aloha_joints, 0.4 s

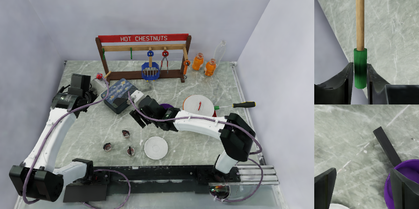R joints 58 95 64 -10 15 1, 268 47 133, 61 47 -64, 71 -68 18, 66. L joints -11 65 65 -52 -15 34, 283 318 227, 64 16 -75, -44 -73 -53, 15. Camera -175 17 953, 52 -4 -85, -2 -100 3
[-0.190, 1.137, 1.129, -0.902, -0.270, 0.597, 0.17, 1.018, 1.665, 1.117, -0.182, 0.270, 0.009, 0.74]

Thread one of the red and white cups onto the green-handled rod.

[-0.197, 1.131, 1.135, -0.906, -0.287, 0.596, 0.00, 1.149, 1.744, 1.197, -0.242, 0.253, -0.045, 0.74]
